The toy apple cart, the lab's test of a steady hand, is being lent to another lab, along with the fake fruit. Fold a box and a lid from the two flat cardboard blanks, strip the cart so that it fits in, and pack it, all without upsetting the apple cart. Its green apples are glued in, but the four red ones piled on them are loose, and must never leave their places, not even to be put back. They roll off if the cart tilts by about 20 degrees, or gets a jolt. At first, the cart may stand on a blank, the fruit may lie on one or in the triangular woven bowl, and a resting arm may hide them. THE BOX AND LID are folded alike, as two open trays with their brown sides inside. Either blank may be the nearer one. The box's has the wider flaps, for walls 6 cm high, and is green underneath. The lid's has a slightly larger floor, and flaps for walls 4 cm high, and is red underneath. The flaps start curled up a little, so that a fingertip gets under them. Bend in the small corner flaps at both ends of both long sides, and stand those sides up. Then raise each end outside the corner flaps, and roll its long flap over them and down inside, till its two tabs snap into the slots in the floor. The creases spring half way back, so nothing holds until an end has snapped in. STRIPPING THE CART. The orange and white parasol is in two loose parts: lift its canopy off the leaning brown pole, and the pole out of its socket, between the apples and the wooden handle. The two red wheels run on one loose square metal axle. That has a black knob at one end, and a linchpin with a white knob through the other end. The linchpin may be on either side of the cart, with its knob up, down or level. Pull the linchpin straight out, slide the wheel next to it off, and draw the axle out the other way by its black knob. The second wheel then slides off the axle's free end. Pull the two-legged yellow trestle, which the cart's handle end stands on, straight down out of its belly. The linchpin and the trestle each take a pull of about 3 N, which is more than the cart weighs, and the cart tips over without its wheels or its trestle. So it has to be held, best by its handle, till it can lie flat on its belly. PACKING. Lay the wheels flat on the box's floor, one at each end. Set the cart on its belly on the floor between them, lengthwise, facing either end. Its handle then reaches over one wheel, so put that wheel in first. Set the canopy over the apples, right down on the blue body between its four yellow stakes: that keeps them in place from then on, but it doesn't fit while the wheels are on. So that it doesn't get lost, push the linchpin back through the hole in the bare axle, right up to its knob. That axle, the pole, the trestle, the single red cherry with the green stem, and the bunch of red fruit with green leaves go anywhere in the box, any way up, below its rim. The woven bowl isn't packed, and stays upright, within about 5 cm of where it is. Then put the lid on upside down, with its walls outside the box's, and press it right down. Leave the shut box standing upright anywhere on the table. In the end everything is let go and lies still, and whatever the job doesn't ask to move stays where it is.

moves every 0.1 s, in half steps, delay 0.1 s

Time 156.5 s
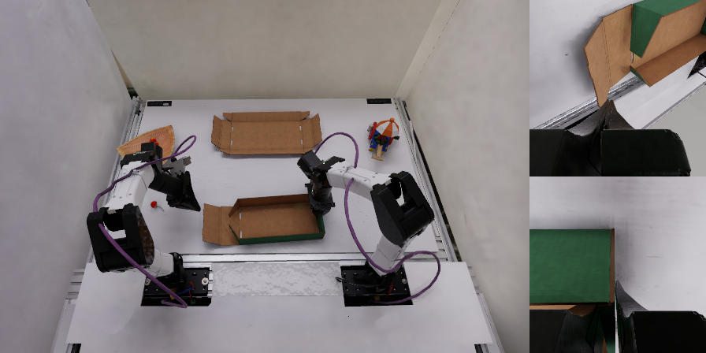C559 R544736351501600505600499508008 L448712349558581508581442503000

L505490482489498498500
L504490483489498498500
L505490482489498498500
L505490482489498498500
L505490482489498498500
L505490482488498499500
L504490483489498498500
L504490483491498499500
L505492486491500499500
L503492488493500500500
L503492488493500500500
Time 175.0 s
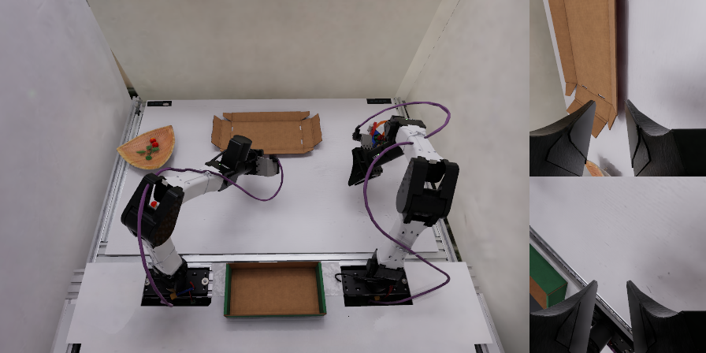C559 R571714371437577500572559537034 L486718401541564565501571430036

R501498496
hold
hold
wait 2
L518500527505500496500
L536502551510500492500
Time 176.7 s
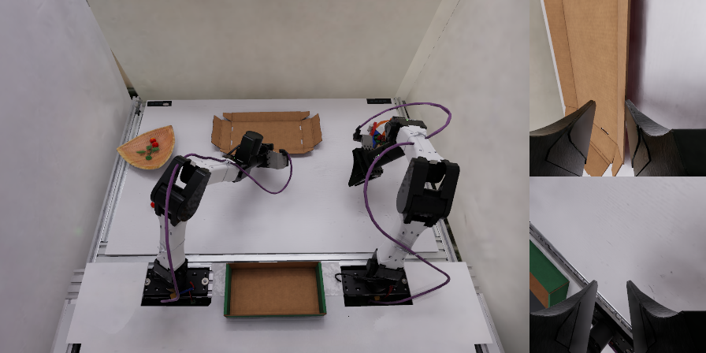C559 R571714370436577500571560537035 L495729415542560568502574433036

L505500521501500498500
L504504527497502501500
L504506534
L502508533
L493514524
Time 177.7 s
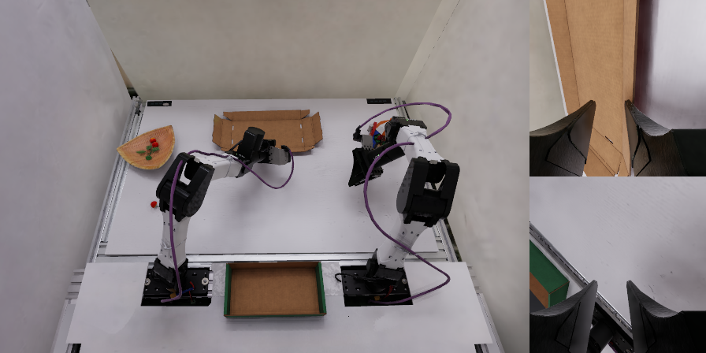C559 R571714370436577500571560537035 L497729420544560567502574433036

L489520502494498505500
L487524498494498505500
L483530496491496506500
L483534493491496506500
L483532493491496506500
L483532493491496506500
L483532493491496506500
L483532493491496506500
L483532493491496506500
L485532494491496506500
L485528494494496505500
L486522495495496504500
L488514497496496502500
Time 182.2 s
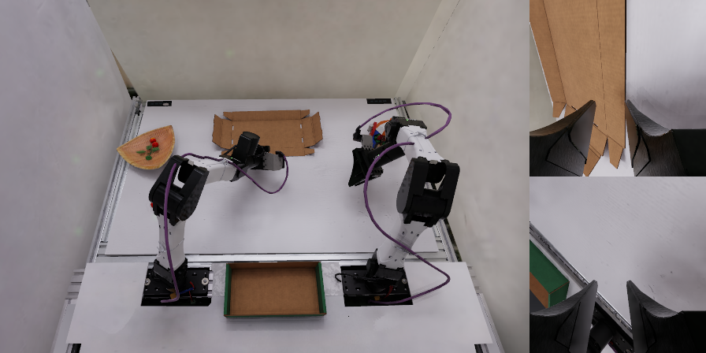C559 R571714370436577500571560537035 L488728413540564566503571430036

L435420499519504494500
L439442497518508495500
L455450496517512497500
L452446499518512495500
L452436503521514495500
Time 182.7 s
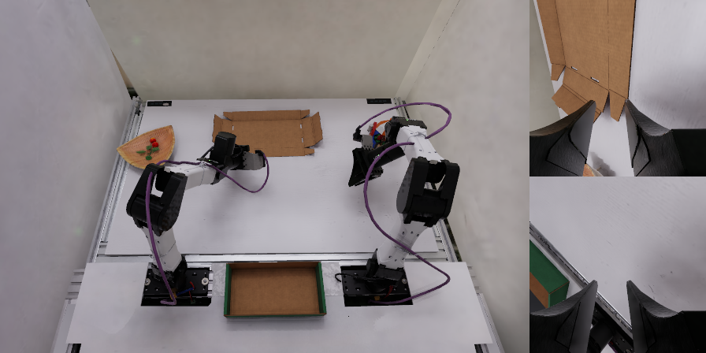C559 R571714370436577500571560537035 L470727410536565567505570429036

L459434504522514493500
L461456512519512496500
L469480520517514497500
L477496523514514497500
L497494539515512496500
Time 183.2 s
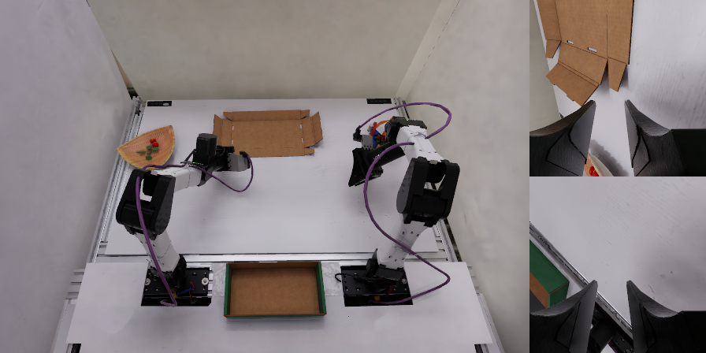C559 R571714370436577500571560537035 L458727410536564568506571430036

L521490551517510497500
L537478552519510496500
L540456549522510496500
L535440545525510495500
L532438539522510496500
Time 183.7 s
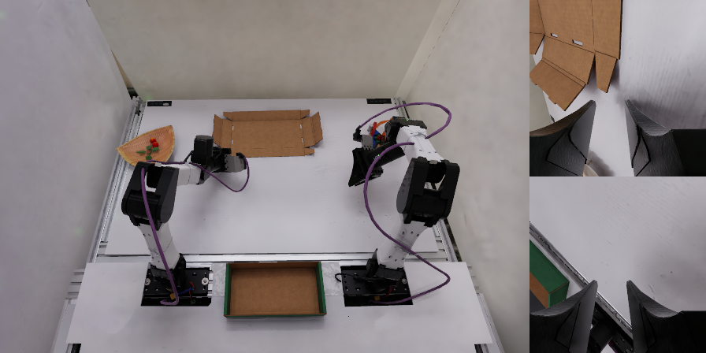C559 R571714370436577500571560537035 L456733413535565567506570429036

L531444533519510496500
L528458524517510497500
L526470515511512498500
L524476511509512497500
L524482507508512498500
L527486504507514497500
L526492501506514499500
L526496498503514499500
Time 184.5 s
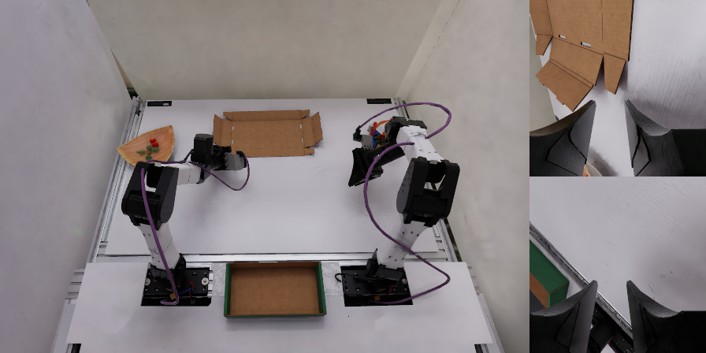C559 R571714370436577500571560537035 L456732414536564568506571430036

L525500495503514499500
L524496497503514499500
L526492498504514498500
L525488502504514498500
L525486502507512497500
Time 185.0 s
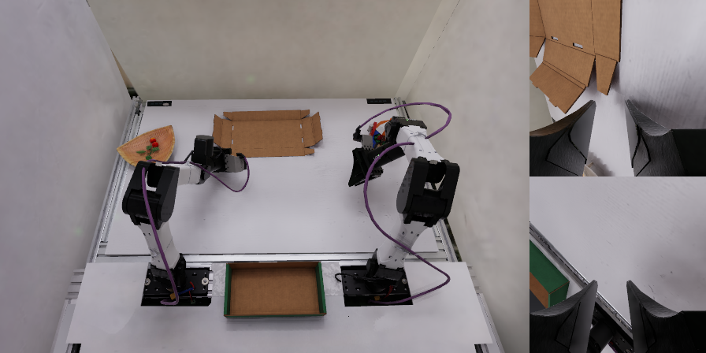C559 R571714370436577500571560537035 L456734412536566566505570428036

L524486504507512497500
L524484504507512497500
L524484504507512497500
L524484504507512497500
L523484506507512497500
L524484504507512497500
L521484505507510497500
L518484505507508497500
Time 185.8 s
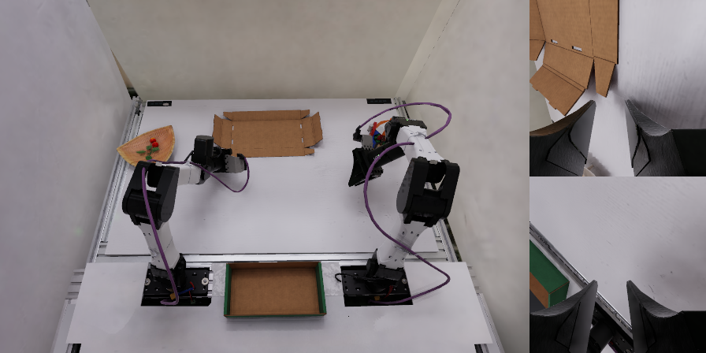C559 R571714370436577500571560537035 L457734412537566566504570428036

L518484505506508499500
L518484505506508499500
L518484505506508499500
L517484507506508499500
L518484505507508497500
L515484506507506497500
L513486506506506499500
L513484506506506499500
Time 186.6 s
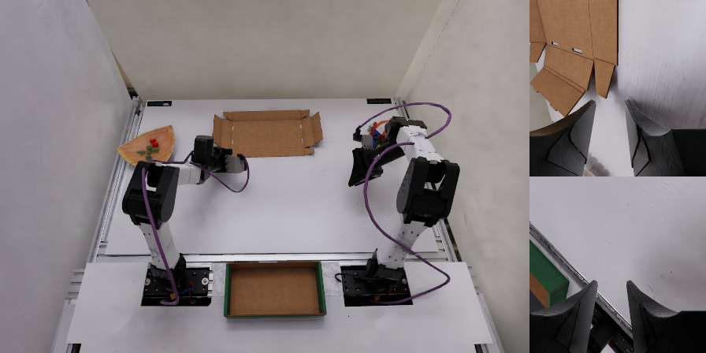C559 R571714370436577500571560537035 L457734412538565565503570428036

L512484508506504499500
L513486506506504499500
L513486506506504499500
L510484507506504499500
L510484507506504499500
L510486507506504499500
L510486507506504499500
L510484507506504499500
L510486507506504499500
L512486508506504499500
L510486507506504499500
L510484507506504499500
L510484507506504499500
L512484508506504499500
L513486506506504499500
L510486507506504499500
L510486507506504499500
L510484507506504499500
L510486507506504499500
L510486507506504499500
L510484507506504499500
L512484508506504499500
L513486506506504499500
L512484508506504499500
L510484507507504497500
L510486507506504499500
L510484507506504499500
L513486506506504499500
L510484507506504499500
L510484507506504499500
L510486507506504499500
L512486508506504499500
L512486508506504499500
L510484507506504499500
L510484507506504499500
L510484507506504499500
L512484508506504499500
L510486507506504499500
L510486507506504499500
L510486507507504497500
L510486507505504496500
L510486507505504496500
L510486507506504499500
L510486507506502499500
L510486507506502499500
L507486507
L507486507
L507486507
L507486507
L504486508
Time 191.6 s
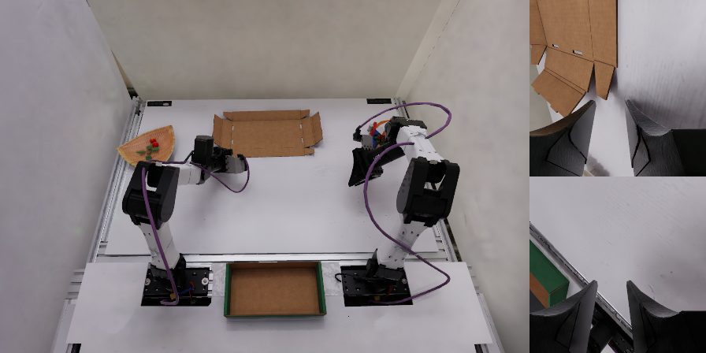C559 R571714370436577500571560537035 L458734412539565565502570429036

L503488507
L501488506
L501490506
L501490506
L501490506
L501490506
L501490506
L501490506
L501490506
L501490506
L501490506
L501492506
L501490506
L501492503
L501494503
L501494503
L498510506497500501500
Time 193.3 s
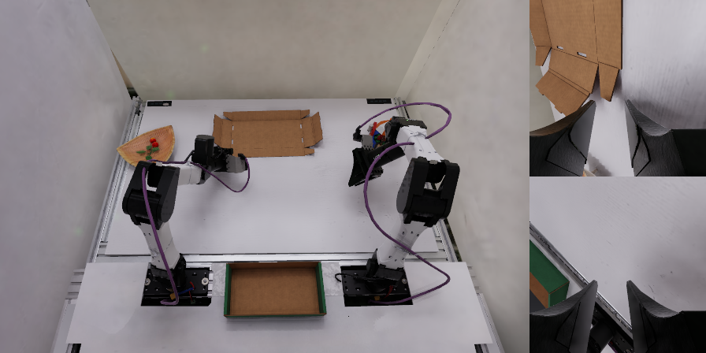C559 R571714370436577500571560537035 L459733413540564566502571430036

L496526509492500502500
L496526519492500502500
L495534521489500502500
L496536517489500502500
L493534514489500502500
L490530508490500500500
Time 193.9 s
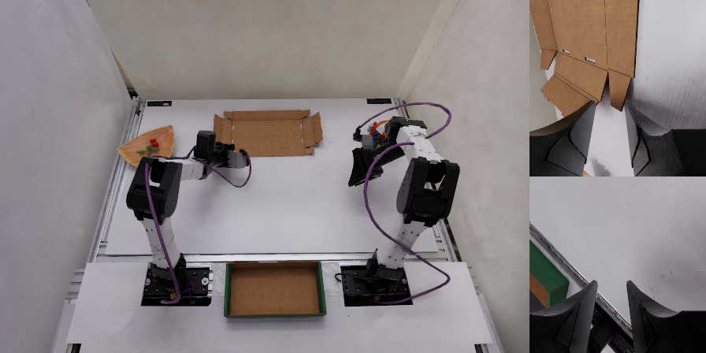C559 R571714370436577500571560537035 L460733418540564566502572430036

L490528500490500500500
L489528495490500500500
L488528492490500500500
L487528494490500500500
L492512497494500501500
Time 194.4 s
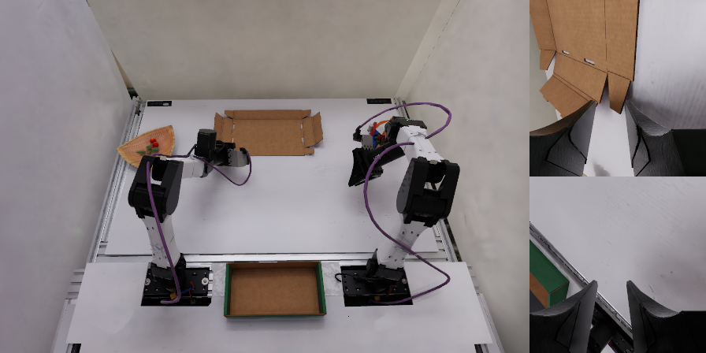C559 R571714370436577500571560537035 L460733419541563566501572430036

L499496502500500500500
L497496501
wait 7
L497492501
L498488499497498501500
L497478501
L499468502500498500500
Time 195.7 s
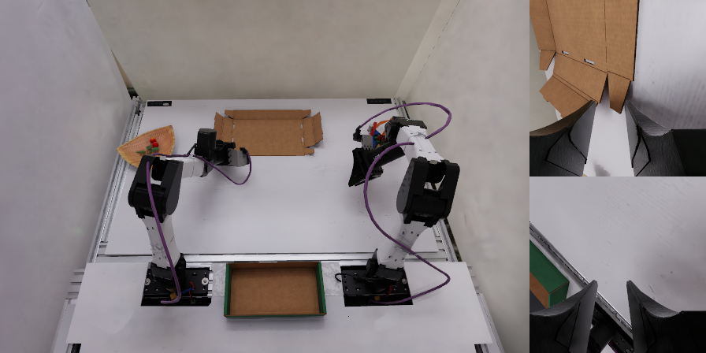C559 R571714370436577500571560537035 L460733420541564565501571429036

L499470502
L497478501
L494506501
L490526500496498499500
L489536502
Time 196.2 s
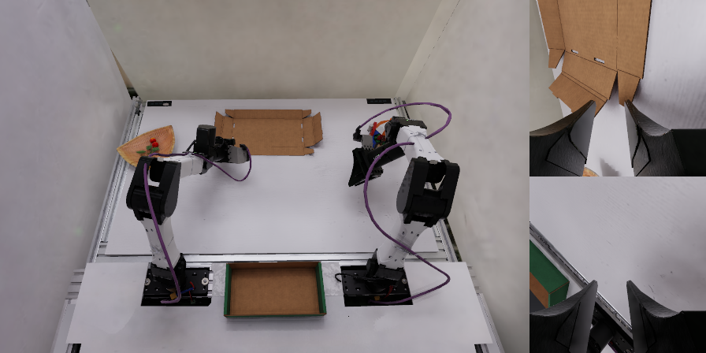C559 R571714370436577500571560537035 L461729420541563566501572430036

L488540504
L488544507
L490546508
L491538506
L494532505
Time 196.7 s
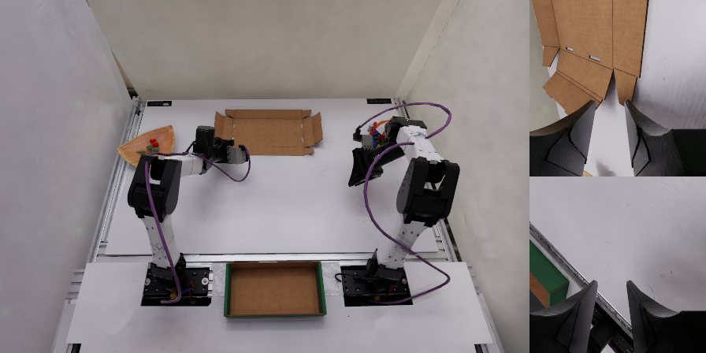C559 R571714370436577500571560537035 L459732421540564566502571430036

L494526505
L494524505
L495524504
L495524504
L496524502
L502514501
L506506499500500500500
L506508499
L504510498
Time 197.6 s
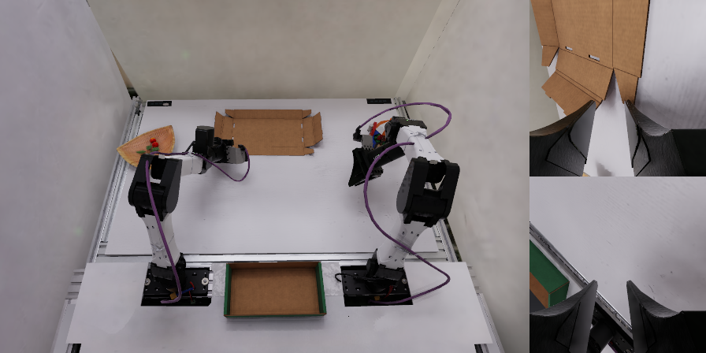C559 R571714370436577500571560537035 L459732422541563566502572430036

L504510498
L504510498
L504510498
L504510498
L503510499
L501510498
L499510497
L499512497
L498512496
L498512496
L498512496
L503472507506500499500
L505430518517500497500
L496418507514500497500
L486408495511500498500
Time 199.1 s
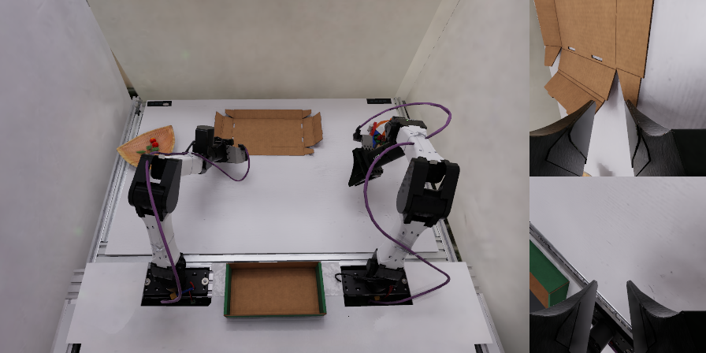C559 R571714370436577500571560537035 L459730423541561568502573432036

L483402486508500498500
L482412476
L475432483486486481505
L470448491470474463505
L466480496454462447506
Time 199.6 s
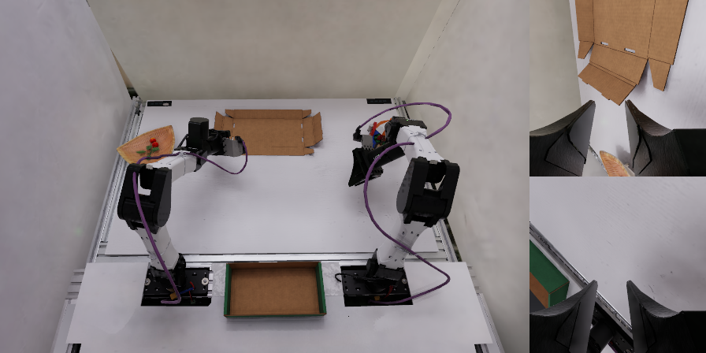C559 R571714370436577500571560537035 L457714422542557570509575434040

L466510489441456441500
L470524480435454436500
L474532475430452436500
L474530478431450434505
L475524480433450435505
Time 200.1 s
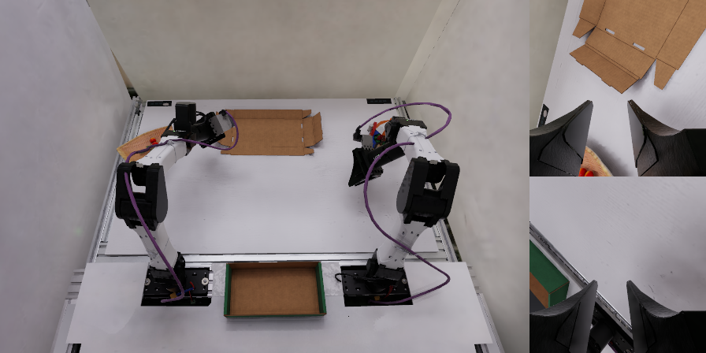C559 R571714370436577500571560537035 L451710424543561566549546426043

L475522488433448435506
L478524493433448435500
L483530496431448434500
L488534497432448432500
L492536497431448434500
